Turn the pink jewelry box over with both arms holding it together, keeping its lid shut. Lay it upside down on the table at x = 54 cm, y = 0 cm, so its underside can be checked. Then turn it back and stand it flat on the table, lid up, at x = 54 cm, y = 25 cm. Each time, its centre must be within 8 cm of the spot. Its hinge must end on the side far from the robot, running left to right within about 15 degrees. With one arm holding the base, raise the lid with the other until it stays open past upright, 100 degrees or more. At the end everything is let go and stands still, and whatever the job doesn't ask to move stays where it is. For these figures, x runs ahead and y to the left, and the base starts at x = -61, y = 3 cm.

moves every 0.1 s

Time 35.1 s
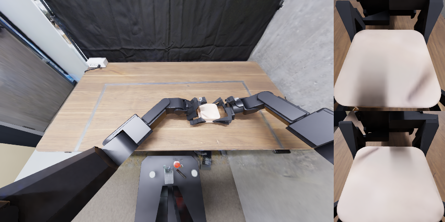C560 R562615315412548498500503600096e630557258 L552616315587549501502498400096e448592272

R501492503 L501489502
R502492503 L501489502
R501492503 L501489502
R502492503 L502490502
R502494502 L501492502
R501496502 L501494501
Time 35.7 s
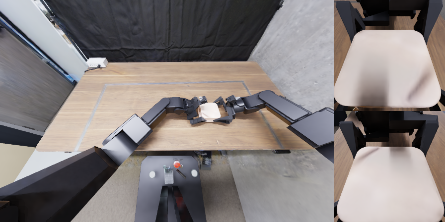C560 R562613315412547499499501600096e631556258 L552615315588548501502499400096e448592272

R501498501 L501496501
R501499501 L501497500
L501498500
L501498500
L501498500
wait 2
R500498501502500500500 L499497500502500499500
R499496501504500500500 L498495501503500499500
R495493502508500500500 L496491502508500500500
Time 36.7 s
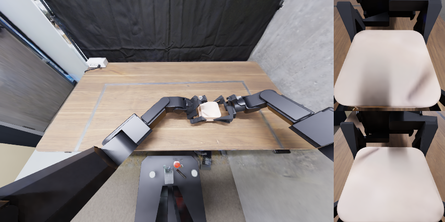C560 R561611316412547501499497600096e632556257 L552613316588547503502504400096e446592272

R492491502512500500500 L494490502512500500500
R489490502517500500500 L491487502518500500500
R487490502520500500500 L490487501521500500500
R484489502524500501500 L488487500524501500500
R482490501526499501500 L486488499526501500500
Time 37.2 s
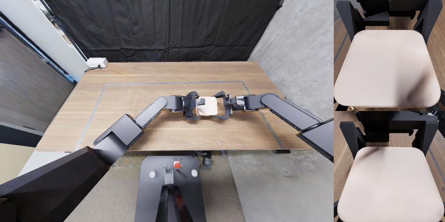C560 R556605320412543519500459591096e633556251 L546606321588543521501542409096e439591272

R479490500526499501500 L483489498526501500500
R477491501526500500500 L480489498527501499500
R474493501526500500500 L477490499527501499500
R472494501526499501500 L475493499526501500500
R471497502525497503500 L474497499526503500500
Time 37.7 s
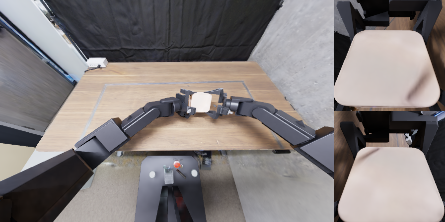C560 R545597324411527537498417556096e631563246 L535598325588525540502583444096e425588269

R472498502525495504500 L474498499526505499500
R472502502525491505500 L473501499525509498500
R471506502524488506500 L473504500525512497500
R472510506523485504500 L472512505524515499500
R474512509523481502500 L473514509524518501500
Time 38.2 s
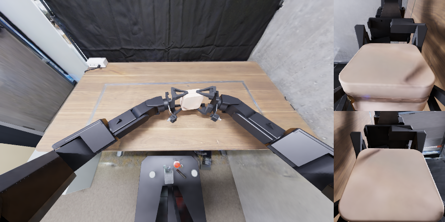C560 R532592324402501520500400506096e621573252 L523592323598499522503600494096e414582269

R474511510524479500500 L473514513526520504500
R474513510524479498500 L472515516526520505500
R475517508524479494500 L473518516525519509500
R476518507524479492500 L474518518525518511500
R480517506524479489500 L479516517526518512500
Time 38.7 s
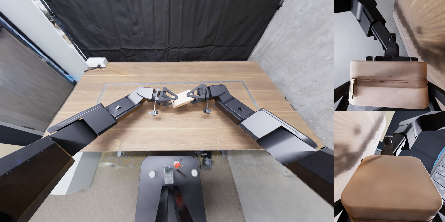C560 R521593327403509479502411454097e606576271 L511594324597509479502589545097e413572280

R483517506524480487500 L483515516526516513500
R486518502524482484500e485475539 L488515513526516516500
R486519500525483482500e490471536 L489515510526515518500
R490520496525484480500 L495514507526513518500
R492519496525488483500 L498513504525511516500
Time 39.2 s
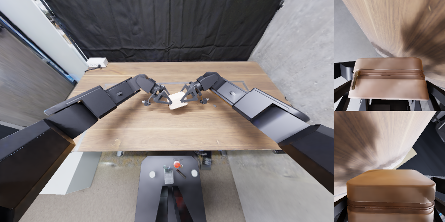C560 R517600329421551467500446416097e600566286 L505601327579552467499555583097e415563290

R494518493525492486500 L498514500526507514500
R495516493526494489500e507501494 L499510498527505511500
R493510492523496496500e508507488 L500505495524504505500
R496512489521497497500 L502505493521503501500e491514483
R495517487516498499500 L501509491516502500500e492516482
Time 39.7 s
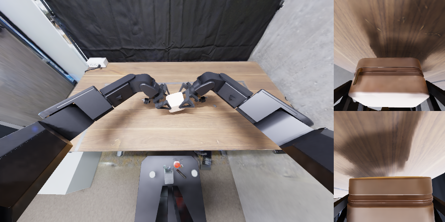C560 R516607329433574492500489401097e603567284 L504609328565575493497512599096e412563288

R496518486511498500500 L502510489512501498500
R496515490507499501500 L501507493509501498500
R496514491504499501500 L501506494505502498500
R497518492 L502509495502502498500e496489506
R503520494500497496500 L505513495e497478515
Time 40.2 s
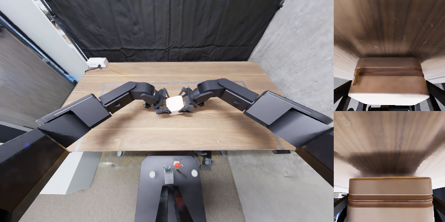C560 R517613328432573501500501400097e608562284 L505614327568574503495500600096e410566284

R499518493499498497500 L499511495500503502500
R496514493 L497508495499503502500
R497513491498499498514 L499507495499502501514
R498513491 L498508495499502501505e500494504
R498512492 L499507495e500494504
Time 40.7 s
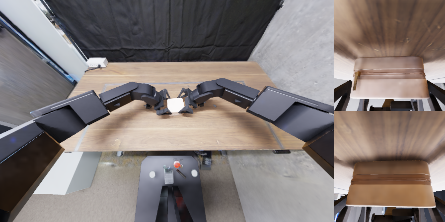C560 R516614328433574500501501400099e608556287 L505616327568574502497500600099e410561288

R498509494 L496505498
R498509494 L497504499
R497507495 L497503500
R499505496 L495503501
R502503496 L492503501
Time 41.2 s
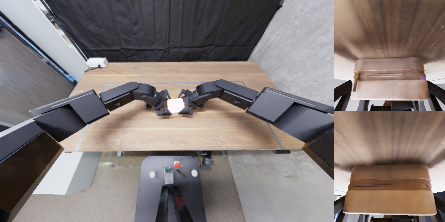C560 R516616327433574500501501400100e608556287 L505616326567574501499500600099e409560288

R507501498e505485505 L487502501
R513500499e508481505 L483502501e489481504
R522498502 L480502502e487477505
R524497504 L477499502501501503500
R523498501 L481496501
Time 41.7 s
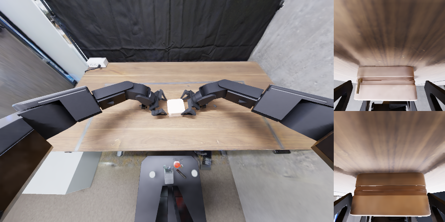C560 R521616326433574499502500400100e611552288 L498617326567574500498501600099e405554289

R523497501e513481498 L482497498500499500500
R522497499500504500500e516480496 L481497496501496500500e484483495
R522497497501506498500 L482497491501495500500e481483493
R516498490500506499500 L484497485500497501500
R511499485499506500500 L490495484500495499500
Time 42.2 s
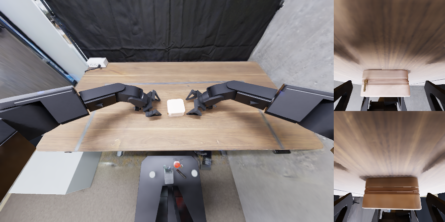C560 R529616326434575506493501400100e617547285 L489616325566575507489500599099e398549285

R506500485499505501500 L495497484500496499500
R504498489499503501500e508490497 L499499482499498499500e492493496
R503496496e504488502 L502496491e497491501
R505497499 L500496493
R505497501 L500495499
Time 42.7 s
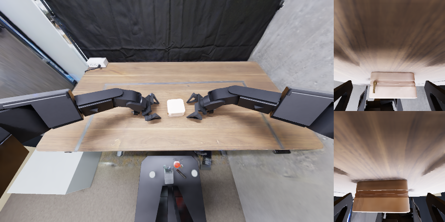C560 R529617322433574506490500400100e619546283 L489617320566575509486501599099e395548283

R504496502 L499496499
R504496502 L500497499
R503497502
R502497502
R501498501
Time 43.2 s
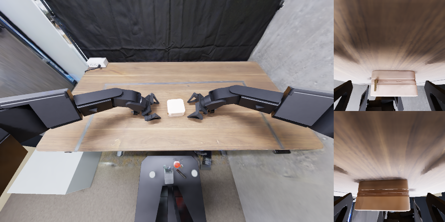C560 R530616322433574507489500401100e620545283 L489616320566574509486501599099e395548283

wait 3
R501499500 L506500500500497500500
R502499501500499500500 L513500499500494500500
R504500502500497500500 L519499495499496499500
R505501505500497499500e497488509 L522500493498498498500e511502510
R506503506e496487510 L520499495e512497513
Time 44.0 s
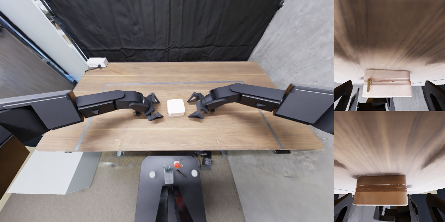C560 R531615322432573505493500400100e620543284 L491616321564575515476501597099e396549284

R506504505500498498500 L517500496
R504504501 L515498502
R505506503500498498500 L516499503
R503504502 L513500504e512494514
R502503504e494489510 L510501507e512491515
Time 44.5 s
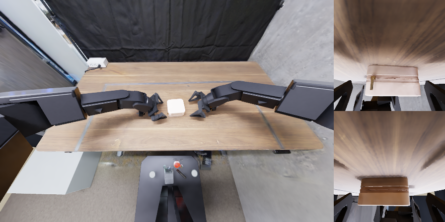C560 R533615323432574503496500400100e619540286 L496615321566574514478501598099e399547288

R501503502500498499500e494488511 L509502507
R502503501500497498500 L510503506
R501505500 L508504504
R499505500 L504504505e507497507
R499504500 L502504505e506497506
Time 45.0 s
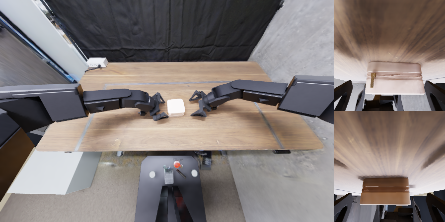C560 R534615324433574502497501400100e619537288 L498615321566574513479501598099e402545291

R499504499 L502504506
R498504499 L503503506
R498503499 L503503505
R497502499 L501504506
R498501499 L499503505
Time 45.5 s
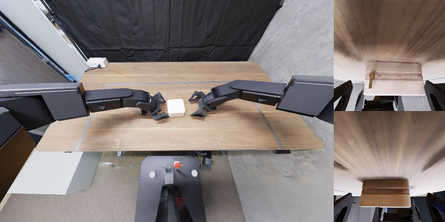C560 R533615324433574502498501400100e618537288 L499615322566574513479501598099e403545292

L498502504
hold
hold
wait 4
L503500503500499500500
R499500501 L507500506
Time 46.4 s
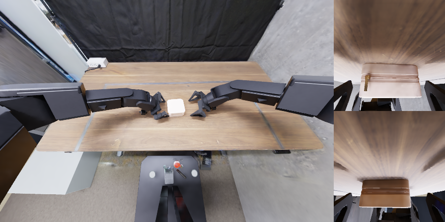C560 R533615324433574502498501400100e618537289 L500616323565574514478501598099e404545292

R496500502 L510499507
R495499502 L510498507e512492512
R494499503e492490510 L508498508501500500500e512488513
R494500503e491488512 L507498508502503502500
R495498504 L507500505500504501500
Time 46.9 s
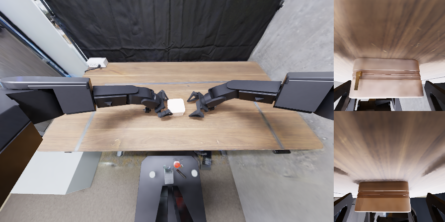C560 R531617324434575501499500400100e615535292 L505615326566574513480500598099e409543297

R495497504 L506501504500505501500
R497498503 L504500504500504501500e511487511
R497498504e494491507 L504500504500504501500e512486512
R497497503e494488508 L505500504501505501500
R499497503 L505500503501504501500
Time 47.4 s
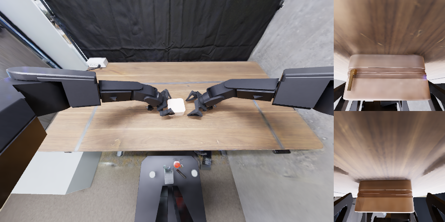C560 R529617325434575501499500400100e613533294 L508616327567574507488501599099e414539301

R499497502 L500501502500502501491
R499498501 L498499502500501501491e504488505
R499498501e497492504 L496500502501500501494e503489505
R499497501e497492504 L497500502501500501494
R500497501 L498500500500500500494
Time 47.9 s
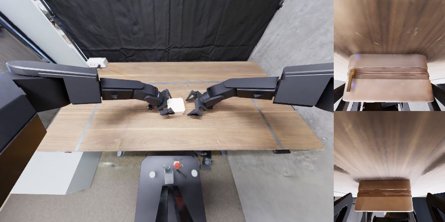C560 R529616326434575501498500400100e612531295 L509616327567574507490501599096e416537303

R498497500 L498500499500500501504
L498500500
hold
hold
hold
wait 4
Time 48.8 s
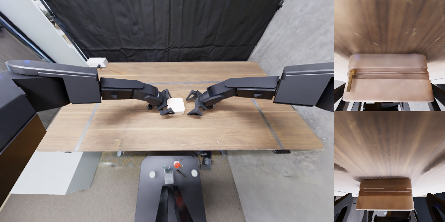C560 R529616326433575502498501400100e611531296 L508616327567574507490500599096e416537303

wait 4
R495500502
R490499505
R486499505
R488499507500501500500
R490499507e487492510 Le504491504
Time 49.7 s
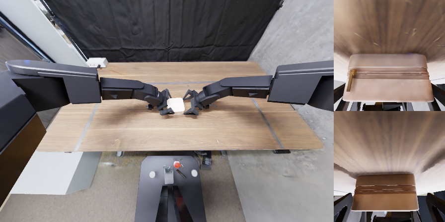C560 R524616327432574501497499400100e608531298 L508616328567574507489501599096e416536303

R491500507e486490511 Le505490505
R492501505501498498500
R492502505500498500500 L502500497
R491502503500495500500 L503500498
R490501502500493499500 L502500498
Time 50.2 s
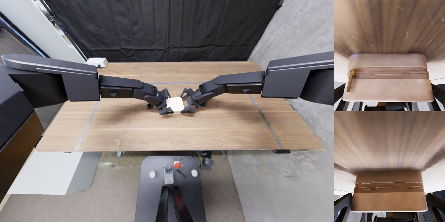C560 R519615329432574499502499400100e602529302 L507616328566575508489500599096e417534304

R491500502500493499500e482493511 L502500498e506492504
R494501501501493499500e484492510 L502500499e506491505
R500502498501496498490 L501500498
R503502495500499499490
R504499495499500500494 L500497499
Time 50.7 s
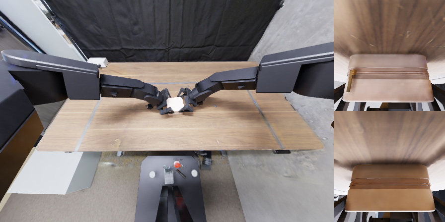C560 R516615329433574494509500400096e597527305 L508616328566574508489500599096e418532305

R504497496500500500495 L500494499
R504490496500499499495 L500487498
R504482496499499500505 L501480498
R503480500 L500477500
R502483499 L500479500
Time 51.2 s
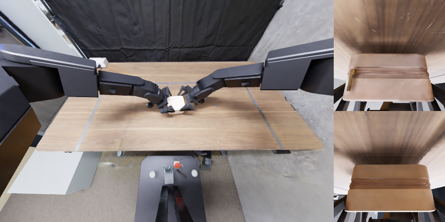C560 R517611329434575494509500400096e599524305 L508611328565576507489500599096e418530306

R502490497 L498486498
R502494497 L499490499
R502496498 L499492499
R503496498 L499492500
R503496498 L499491500
R502496498 L499492499
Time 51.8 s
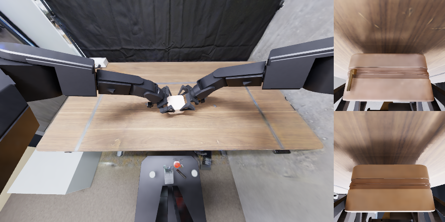C560 R517609328434574494510500400096e599523305 L508610328565575507489500599096e417529306

R502497499 L498493500
R502499500 L499495501
R503500500 L499496502
R503501500 L499497502
R502501500 L499498502
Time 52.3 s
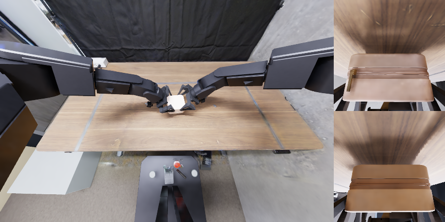C560 R516608328433574493510500400096e600523305 L508609327566575507489500599096e416528305

L499499501
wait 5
R501497501499500499500 L500496501498500500500
R501493501497500499500 L500492501497500499500
R500490503494500499500 L500489504494500499500
R500488503490499499500 L500488506490500499500
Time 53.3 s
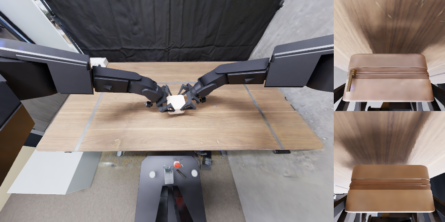C560 R516604326432572486510490401096e599521305 L508605325568574499490510599096e416526305

R498491507487500498500 L500489509487500498500
R497494510484500497500 L499492510484499497500
R495496511480502500500e476511511 L496494512481498494500
R494497512477503502500e474519509 L495495513478497491500
R491501510475507507500 L492498513477494488500
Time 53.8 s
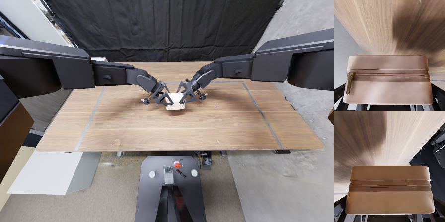C560 R514596327427556461510453412096e591524309 L505596327578557476492547588096e416526305

R489505509475509508500 L489503511477491486500
R486506505474512509500 L486506507476488485500
R482506503474514510500e488536497 L482505505475486484500
R478507498473515509500e501539491 L477507502475483485500
R475508496471518511500 L474506501475481485500e480528480
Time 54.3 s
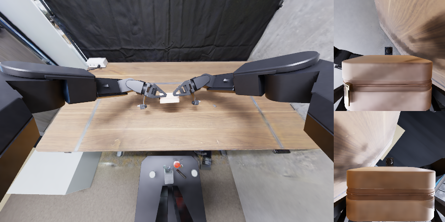C560 R505594331408518465505417444096e584538309 L497594330596519481494583555096e412538300

R474503494472519509500 L474505498474481487500
R473502494473520507500e514521487 L473504496474480488500
R473501494472522505500e517520487 L473504493473480491500
R473502494471523505500 L473505493473480493500
R473503490472521502500 L473506490473480495500
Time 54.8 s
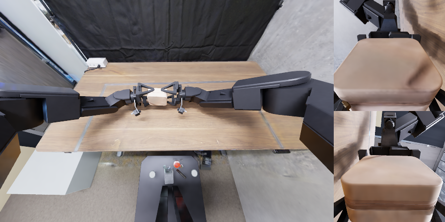C560 R491594332400499504501400490096e588547304 L482594332598499518499600509096e398542289

R472505491472522499500 L472509490473479498500
R471506488472519497500 L473510487472483500500
R470507487473516497500 L473510488472485501500e473487474
R467507489474512496500e487509501 L470510491473488503500e475484475
R465506490474509496500e483508503 L469508494473490502500
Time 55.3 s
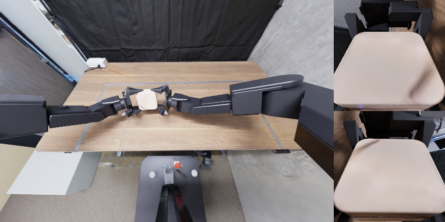C560 R478599330408518534498409541096e585549304 L468599329589517543502591458096e385535277

R466506492474506497500 L470510496474494502500
R466506492475502498500 L470510497475497502500
R468507495475501498500 L471511500475498502500
R469509496475500499500 L471512501475499501500
R472510500476501499500 L476514503476500500500
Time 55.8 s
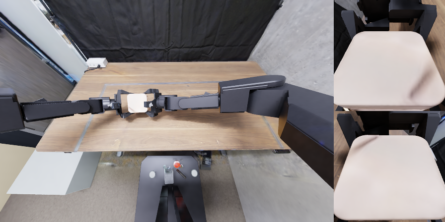C560 R465605326410537523497442581096e576551306 L455604325588537531504558419096e380527273

R475512502476501498500 L478516505476500501500
R480513503476501499500e479509500 L481517505476500501500
R484514505476501499500e481511498 L484519507476501501500e512504517
R488517503478502499500 L488522505478501502500e515509519
R491518506481502498500 L489522507481500502500
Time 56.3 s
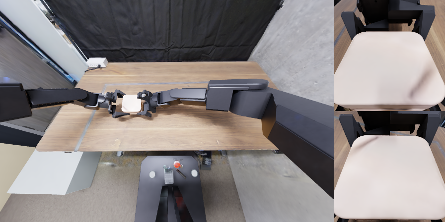C560 R457610324410544504495482598096e568554306 L448609323589544511504518402096e383525278

R493518504484502497500 L491523505484500502500
R496520505488502497500 L493525505488500503500
R497517503492502498500 L495523503491500503500
R498516503494501499500 L497522503494500502500e511516508
R498516501496501499500 L497522502497500502500e508517505
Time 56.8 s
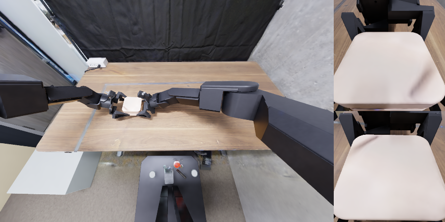C560 R456617324411545496496500600096e562556306 L446615324589545503503501400096e389529284

R498517502 L497523502
R498512502 L498518503
R499508503 L499515503
R499505504500501499514 L498511503500499502514
R498504503500501499505 L498511502499499502505
